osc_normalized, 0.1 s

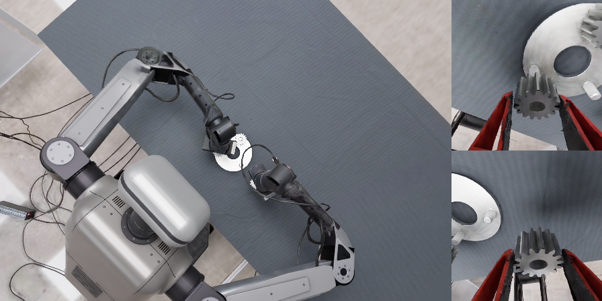R 297 -153 118, -20 5 -98, -29 -96 1, 42. L 286 10 75, -17 -11 -98, 56 -83 -1, 42. Camera 267 -36 1303, 3 3 -100, 71 -70 1

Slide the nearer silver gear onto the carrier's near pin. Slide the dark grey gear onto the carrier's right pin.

[0.000, 0.000, 0.000, 0.000, 0.000, 0.000, 0.41, -0.004, -0.004, -0.018, 0.000, 0.000, 0.000, 0.42]
